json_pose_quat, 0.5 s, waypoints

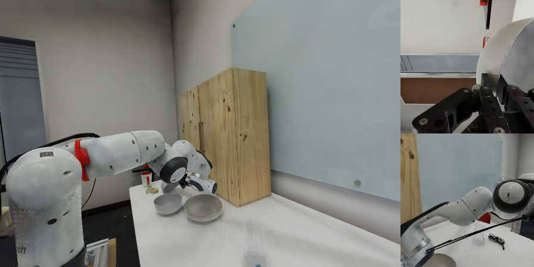R 503 645 132, -39 92 2, -2 2 -100, 12. Camera 153 -476 498, 45 89 -5, 89 -45 -6
{"arm": {"position": [0.503, 0.645, 0.132], "rotation": [0.699, -0.686, -0.138, 0.147], "gripper": 0.012}}

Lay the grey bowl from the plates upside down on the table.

{"arm": {"position": [0.510, 0.600, 0.102], "rotation": [0.607, -0.764, -0.166, 0.138], "gripper": 0.056}}
